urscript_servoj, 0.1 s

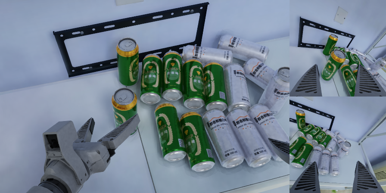R joints -138 -62 66 -168 115 -63 -55, 369 -255 257, 77 3 -64, 34 -87 36, 119. L joints 138 23 -9 -155 -53 29 16, 411 152 160, 88 -28 -39, -9 -90 43, 119. Camera 24 36 826, 57 6 -82, 10 -100 0
servoj([-2.4095, -1.0826, 1.1466, -2.9263, 2.0009, -1.0936, -0.9628]) # right
rq_move(2) # right
servoj([2.4134, 0.4075, -0.1582, -2.7019, -0.9282, 0.4976, 0.2864]) # left
rq_move(2) # left

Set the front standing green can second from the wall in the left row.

servoj([2.3427, 0.5961, -0.1433, -2.6611, -0.7377, 0.5246, 0.2336]) # left
